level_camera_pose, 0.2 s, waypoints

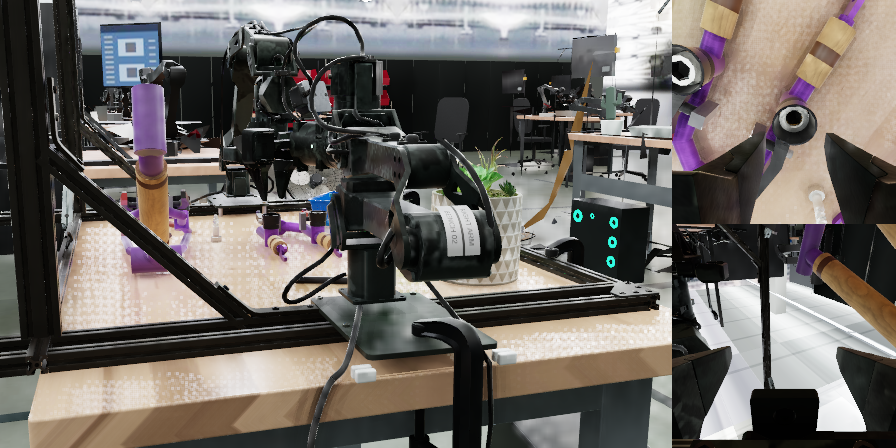R -100 58 998, -73 -2 68, -68 1 -73, 80. L -114 167 1265, 0 100 1, -73 1 -69, 33. Camera 269, 0 17 98, 100 0 0
R475515500427498568432501427080 L471542566500600501427501431033

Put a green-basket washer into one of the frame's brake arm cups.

L486543566505600499445501416032
